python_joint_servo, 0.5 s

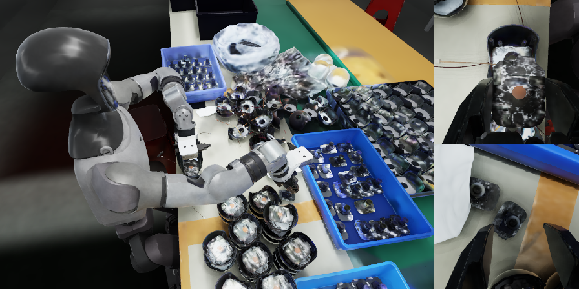R joints -79 -19 19 57 50 71 -23, 425 -133 72, 46 -7 -88, 11 -99 14, 45. L joints -74 52 -60 -41 -67 69 -19, 164 3 95, -9 -47 -88, -98 17 1, 42. Camera 105 -407 697, 21 61 -77, 94 -33 0
right.servo_j([-1.376, -0.325, 0.330, 1.000, 0.864, 1.236, -0.403])
right.gripper.move(0.045)
left.servo_j([-1.284, 0.899, -1.046, -0.718, -1.169, 1.210, -0.325])
left.gripper.move(0.042)

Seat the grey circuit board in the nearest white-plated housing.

right.servo_j([-1.384, -0.291, 0.404, 1.130, 0.792, 1.108, -0.273])
right.gripper.move(0.031)
left.servo_j([-1.260, 0.710, -1.077, -0.624, -1.213, 1.279, -0.154])
left.gripper.move(0.031)
